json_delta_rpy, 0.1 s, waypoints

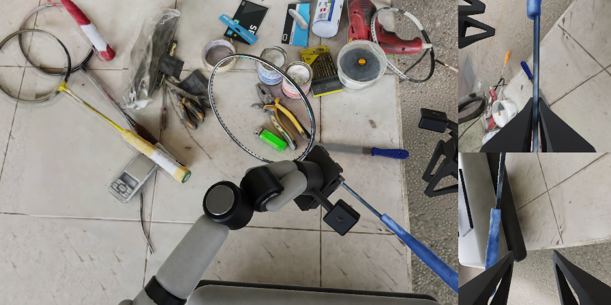R 394 -199 208, -49 53 -69, 69 -24 -68, 48. L 396 -35 202, 16 -66 -73, -60 52 -60, 7. Camera 225 105 948, 28 8 -96, 6 -100 -7

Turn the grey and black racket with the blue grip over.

{"right": {"position": {"x": 15.6, "y": -0.1, "z": -6.0}, "rotation": {"roll": -2.0, "pitch": -3.9, "yaw": 1.5}}, "left": {"position": {"x": -5.6, "y": -5.8, "z": -7.9}, "rotation": {"roll": 4.1, "pitch": 4.5, "yaw": 3.6}, "grip": 0.00}}
